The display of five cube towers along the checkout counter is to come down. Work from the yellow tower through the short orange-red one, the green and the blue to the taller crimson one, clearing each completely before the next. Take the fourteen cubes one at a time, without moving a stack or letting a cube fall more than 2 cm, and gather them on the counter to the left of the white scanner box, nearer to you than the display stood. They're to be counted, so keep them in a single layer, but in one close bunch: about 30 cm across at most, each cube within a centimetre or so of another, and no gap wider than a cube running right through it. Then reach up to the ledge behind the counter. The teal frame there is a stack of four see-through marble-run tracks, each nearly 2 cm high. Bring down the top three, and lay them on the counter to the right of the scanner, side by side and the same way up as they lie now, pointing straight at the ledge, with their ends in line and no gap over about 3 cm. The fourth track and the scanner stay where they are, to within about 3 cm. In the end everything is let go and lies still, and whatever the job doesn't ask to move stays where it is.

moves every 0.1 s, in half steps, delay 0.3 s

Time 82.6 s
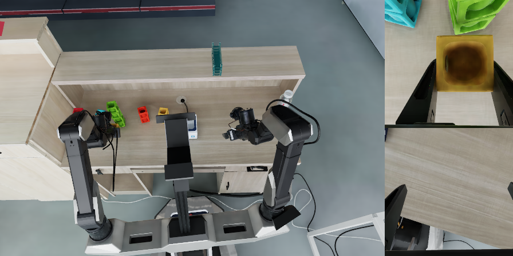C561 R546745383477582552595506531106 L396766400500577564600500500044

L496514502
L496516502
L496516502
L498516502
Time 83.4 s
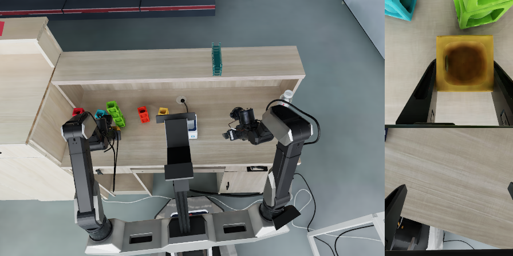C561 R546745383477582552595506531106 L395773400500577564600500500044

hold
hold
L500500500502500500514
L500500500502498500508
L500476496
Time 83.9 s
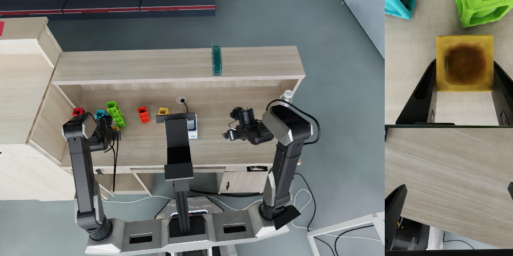C561 R546745383477582552595506531106 L395774400500577564600500500044

L501454490
L505414490500502500500
L511390491
L538402501504504500510
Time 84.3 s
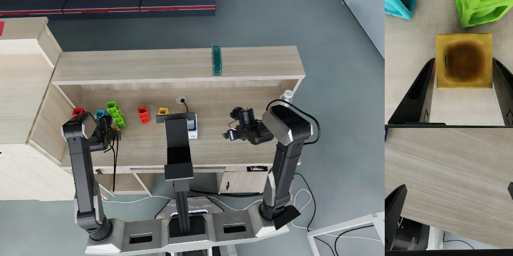C561 R546745383477582552595506531106 L395773400500577564600500500052

L563426511504506500510
L583466514502508500506
L581484520502508500500
L579494522502508498500
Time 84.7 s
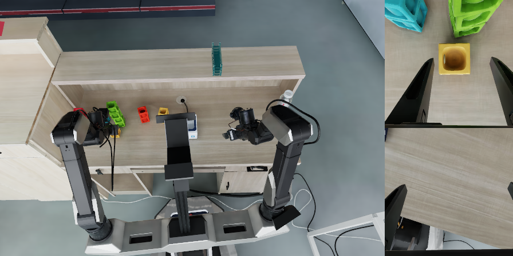C561 R546745383477582552595506531106 L399755399501577564600500499058

L549500514
L551502514500504500500
L559502517500502500500
L581500522500508498500
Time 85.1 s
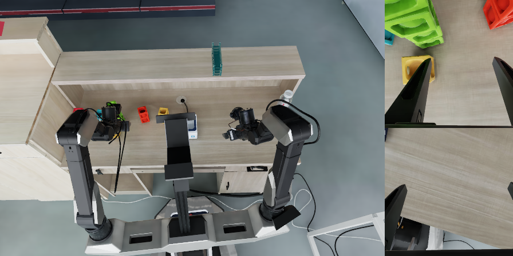C561 R546745383477582552595506531106 L413752402504576565600500493061

L553500514
L551500514
L559500519500502500500
L579500522502508500500
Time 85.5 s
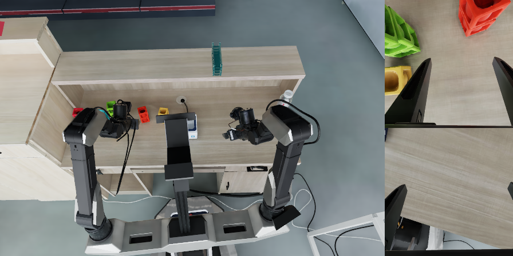C561 R546745383477582552595506531106 L424752405507576564600500490061

L553500514
L551502512500504498500
L559502517
L569500519500504500500
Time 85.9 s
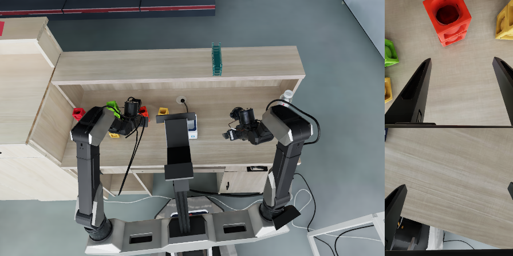C561 R546745383477582552595506531106 L435752408508576564599500487061

L555500514
L541500511502502498500
L537500511
L533500509500502500500
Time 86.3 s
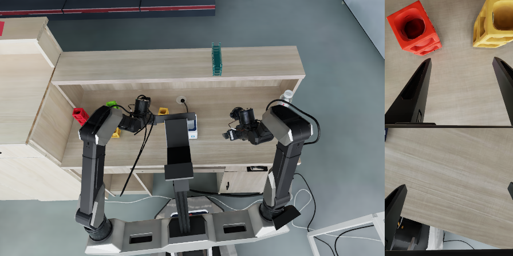C561 R546745383477582552595506531106 L446752411510577563599500485061

L530500506
L523500508
L520500506
L518500503
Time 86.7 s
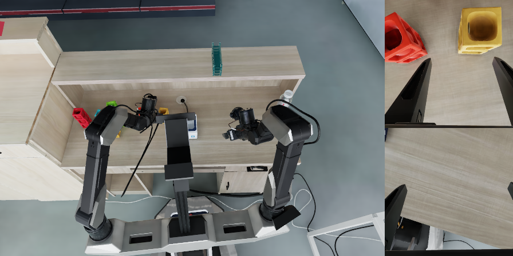C561 R546745383477582552595506531106 L452753413511577563599500484061

L516500503500502500500
L516500505
L514500505
L510500503
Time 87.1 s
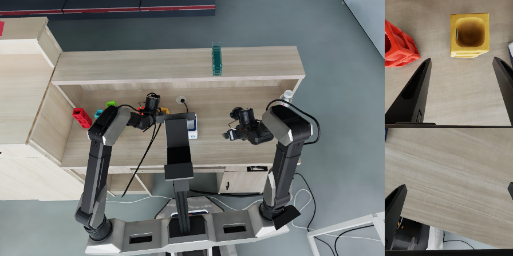C561 R546745383477582552595506531106 L456752414511577563599500483061

L506500500
hold
hold
hold
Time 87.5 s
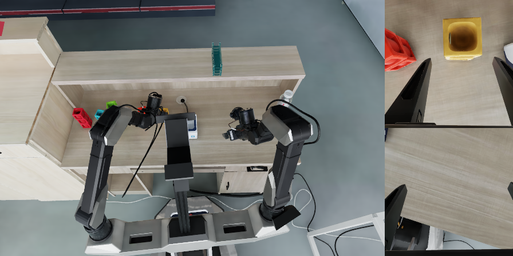C561 R546745383477582552595506531106 L457752414512577563598500482061

hold
L503516512
L506530523502498500500
L505528516
L503524514
L501518518
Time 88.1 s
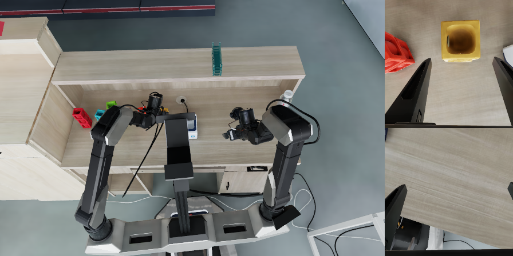C561 R546745383477582552595506531106 L459754416511576564598500482061

L500516520
L499518516
L499518512498498500500
L499514512
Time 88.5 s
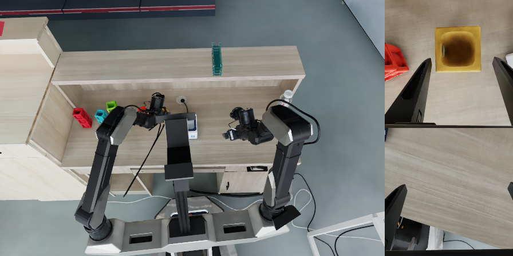C561 R546745383477582552595506531106 L460758419511576564599500483061

L499512512
L499512510
L499512508
L498506506500500500469
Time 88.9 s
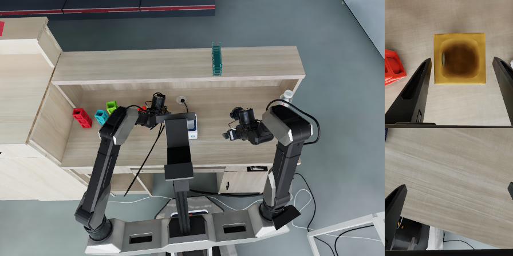C561 R546745383477582552595506531106 L460761421510576564599500484061

L498502504500500500469
L498500502500500500481
L498500502500500498487
L498500502500500498487
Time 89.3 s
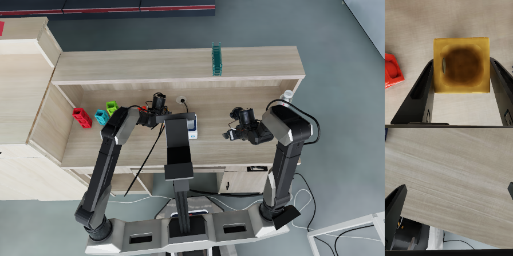C561 R546745383477582552595506531106 L460763422510576564599500484047

L496500500500500500487
hold
hold
hold
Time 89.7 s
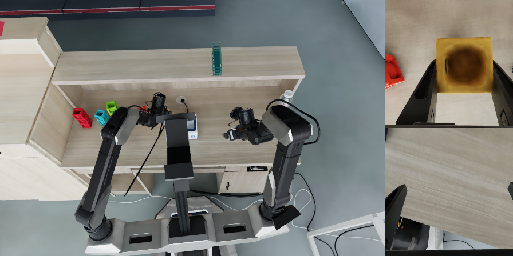C561 R546745383477582552595506531106 L460763422511576564599500484044

L496482498
L494462496
L471458482502496500490
L450464470504494498490
L449482464500494500490
L445496462498494502490
L445498458500494500490
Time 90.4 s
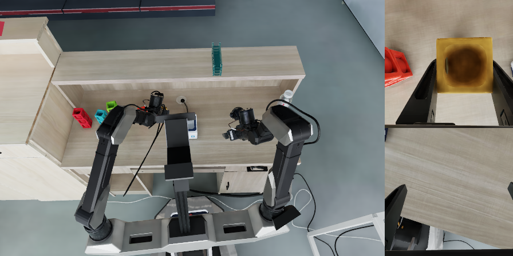C561 R546745383477582552595506531106 L457757420510576564599500485044

L439498453498494500490
L456498471
L458496473500496500490
L450496466502494498490
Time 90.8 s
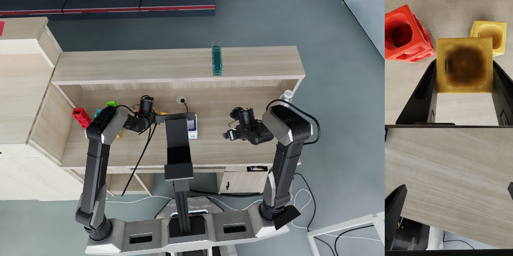C561 R546745383477582552595506531106 L446757413507576564599500489044

L437498453500494500490
L458500471
L456504477500496502490
L445508480502494500490
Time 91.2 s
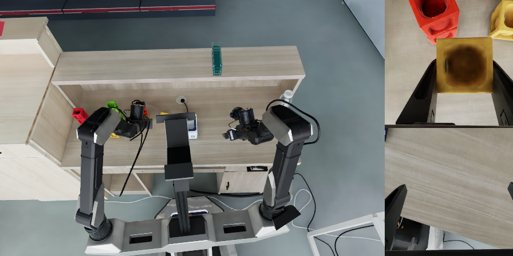C561 R546745383477582552595506531106 L436756406505576564600499493044

L428516472500492500490
L453510480
L464516493
L466522503500498500490
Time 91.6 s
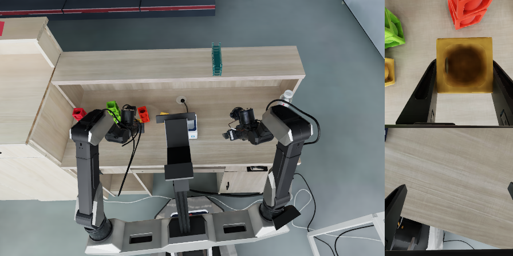C561 R546745383477582552595506531106 L426758401503576565600499496044

L451532506500494502490
L454536502
L470524502
L484524501
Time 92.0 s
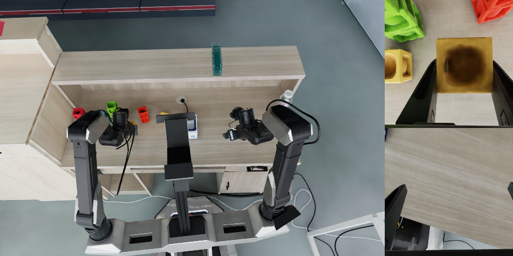C561 R546745383477582552595506531106 L417762401501576565600500499044

L494526502
L496530498
L496520498
L496516500
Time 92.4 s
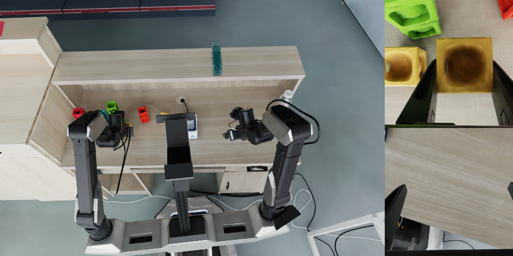C561 R546745383477582552595506531106 L412766401500576565600500500044

L498514502
L498516500
L498516500
L498516502
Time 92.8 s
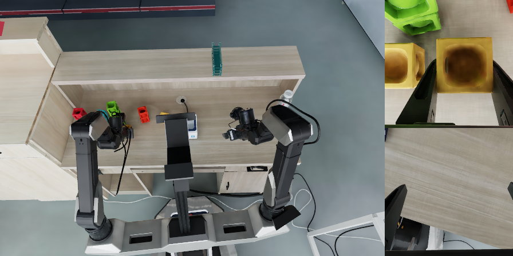C561 R546745383477582552595506531106 L412770401500576565600500500044

L498516502
L498510502
hold
hold
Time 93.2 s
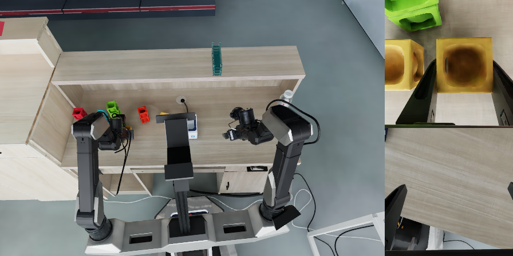C561 R546745383477582552595506531106 L411773401500577564600500500044

hold
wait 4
L500500500500498500514
L500498500500498500508
L502476496
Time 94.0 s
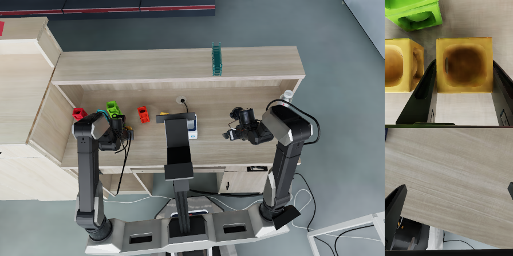C561 R546745383477582552595506531106 L411774401500576564600500500044

L501454492
L503418490502502498500
L509398487502504498500
L532412496502506500509
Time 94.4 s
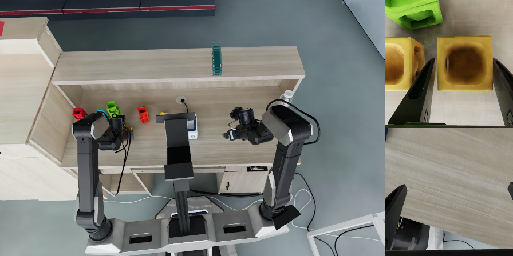C561 R546745383477582552595506531106 L411772400500577564600500500052

L554436508502508500509
L571478518500510500507
L572500524500508500500
L572512524500508498500
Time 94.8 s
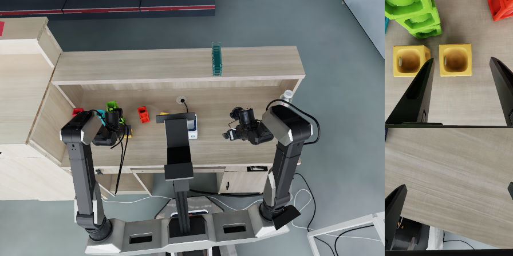C561 R546745383477582552595506531106 L414756399502576565600500497057

L573520520498510498500
L571520522500510500500
L570520524500508500500
L572520524498508500500
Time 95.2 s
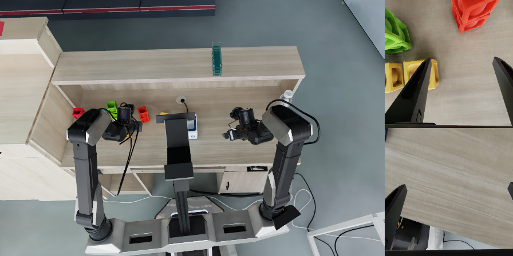C561 R546745383477582552595506531106 L429756404506576565600500490062

L570518524498508500500
L565516521500506500500
L545512514500504500500
L537510511500504500500
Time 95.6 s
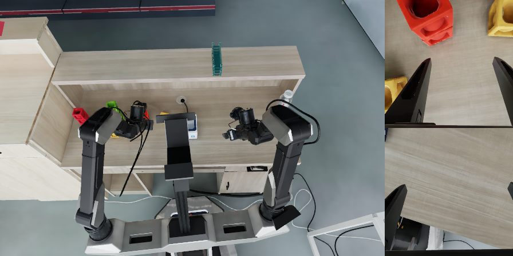C561 R546745383477582552595506531106 L441759408510576564599500485062

L531508510
L529508510500502500500
L528508506
L520506506
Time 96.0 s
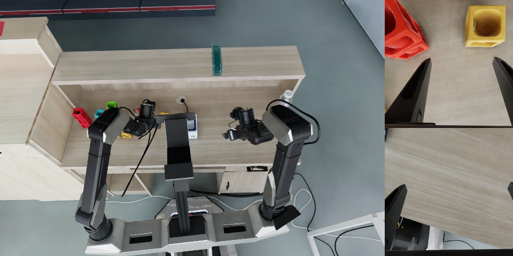C561 R546745383477582552595506531106 L449761412512576564598500482062

L516504503500502500500
L516504503
L516504503
L518504503
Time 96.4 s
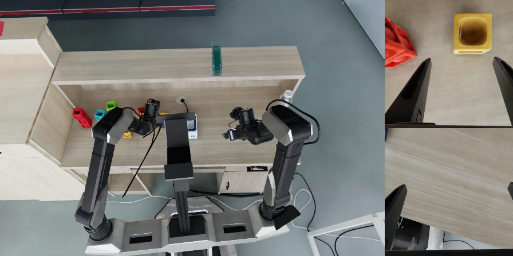C561 R546745383477582552595506531106 L454763413513576564598500481062

L512504501498502500500
L506502498
hold
hold
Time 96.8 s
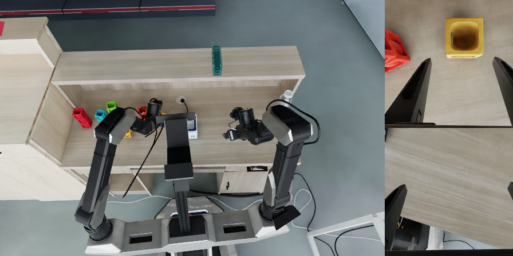C561 R546745383477582552595506531106 L457763414513576564598500479062

hold
L503516512
L506528523
L505526516
L503526514
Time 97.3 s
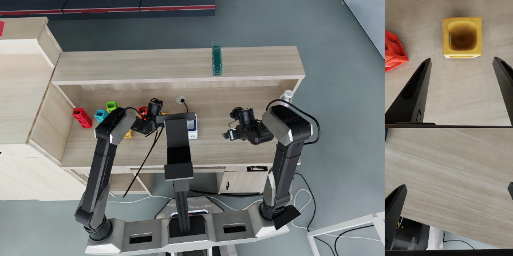C561 R546745383477582552595506531106 L457764415514576563598500479062

L503522518
L502518520
L501520514
L499518510
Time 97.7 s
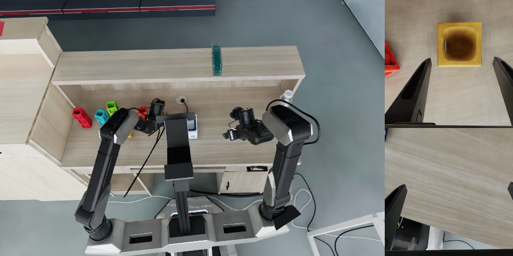C561 R546745383477582552595506531106 L459768418514577563598500479062

L499514510
L499512510
L501512510
L501512510
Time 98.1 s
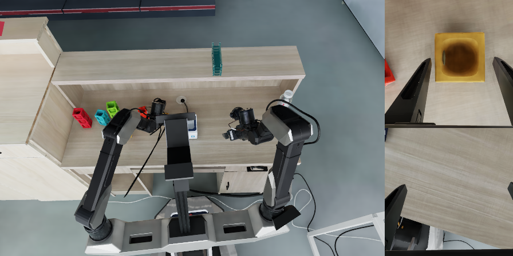C561 R546745383477582552595506531106 L459772420514576563598500479062

L500508506500500500468
L498504502500500500468
L498500502500500500481
L498500500500500500487
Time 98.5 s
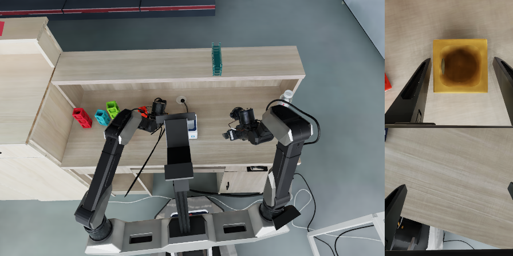C561 R546745383477582552595506531106 L460774422514576563598500479056

L498500500500500500487
L498500500500500500487
L496480500
L496460500500498500490
L477450486502492500490
L456448475502488500490
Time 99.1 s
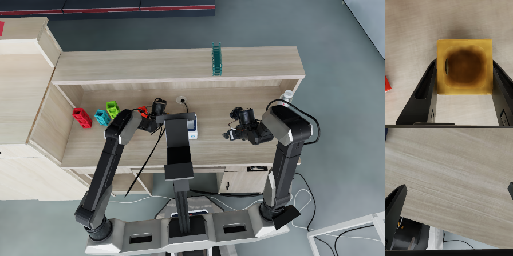C561 R546745383477582552595506531106 L460774422514577563598500479044

L466472475500492500490
L458490475500492500490
L446500466500488500490
L437504455498486502490
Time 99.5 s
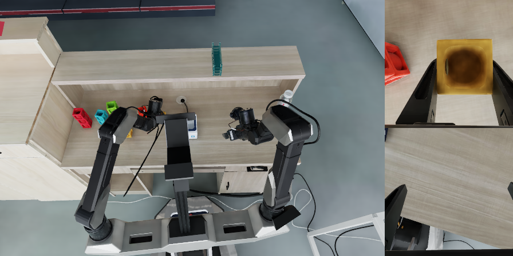C561 R546745383477582552595506531106 L454765419511576564599500484044

L435496457500486500490
L437494457500488500490
L437496459500488500490
L448502466500490500490
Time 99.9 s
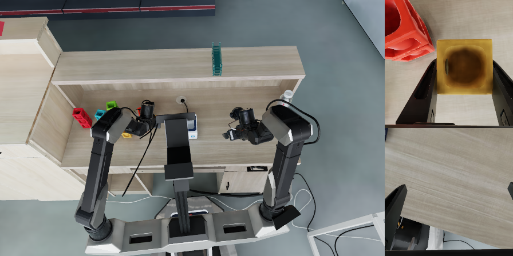C561 R546745383477582552595506531106 L445766413506576564600500490044

L458508469498492500490
L462510471
L464508475500496500490
L473504484
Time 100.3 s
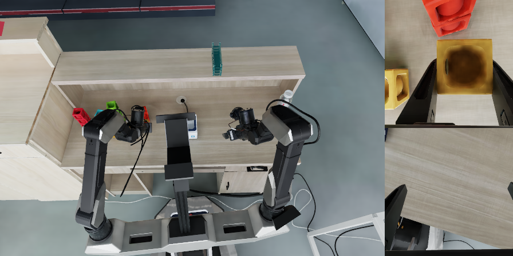C561 R546745383477582552595506531106 L434766406502576565600500497044

L487512491
L494516496
L496520496
L496522494
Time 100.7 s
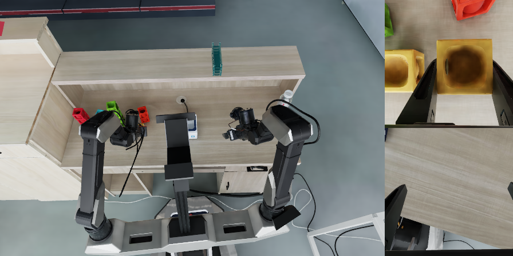C561 R546745383477582552595506531106 L428768402500576565600500500044

L496518496
L496516498
L496518496
L498516496
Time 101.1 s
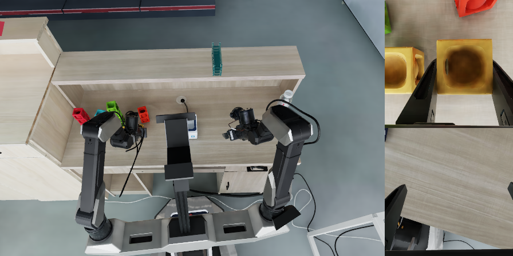C561 R546745383477582552595506531106 L428770402500576565600500500044

L498510496
L498504498
hold
hold
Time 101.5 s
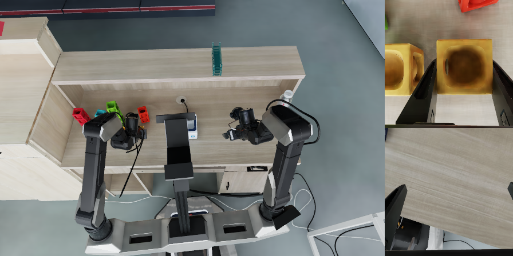C561 R546745383477582552595506531106 L427773402500576565600500500044

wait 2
L500500498500500500514
L500500498500498500508
L500478498
L500456496
